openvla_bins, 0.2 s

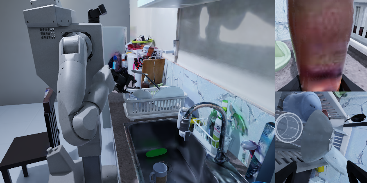R -38 -29 1201, 60 37 71, 47 -88 6, 74. L 48 14 1588, 95 21 -24, -30 33 -89, 47. Camera 826, 0 -94 -34

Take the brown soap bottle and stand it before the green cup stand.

128 127 128 127 128 127 208 128 127 128 127 127 127 227
